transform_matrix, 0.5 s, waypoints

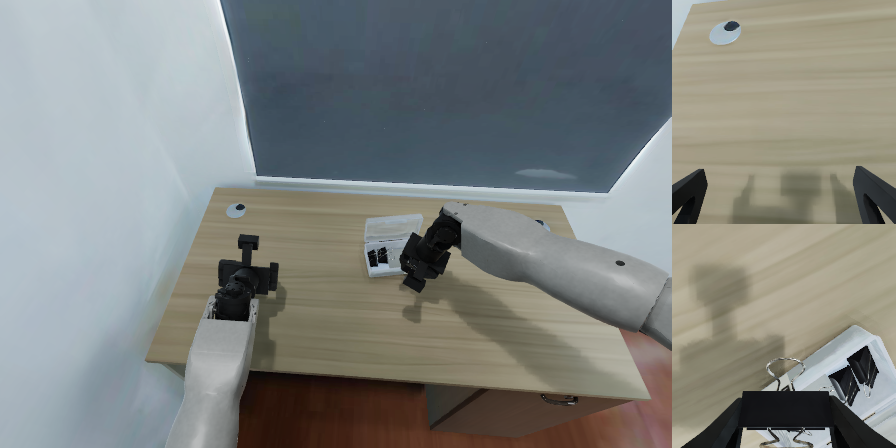R 601 -133 116, 6 19 -98, 47 86 20, 49. L 607 272 125, 80 6 -60, -2 -99 -13, 89. Base. Camera 158 62 841, 63 0 -77, 0 -100 0
right matrix: -0.880 0.471 0.065 0.601 0.474 0.860 0.190 -0.133 0.034 0.198 -0.980 0.116; gripper: 0.049
left matrix: 0.600 -0.020 0.800 0.607 -0.116 -0.991 0.062 0.272 0.791 -0.130 -0.597 0.125; gripper: 0.089
base: 0.000 0.000 0.000

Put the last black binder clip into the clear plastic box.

right matrix: -0.520 0.847 0.109 0.654 0.824 0.463 0.327 -0.140 0.227 0.260 -0.939 0.122; gripper: 0.039
left matrix: 0.600 -0.021 0.800 0.607 -0.117 -0.991 0.061 0.272 0.791 -0.130 -0.598 0.125
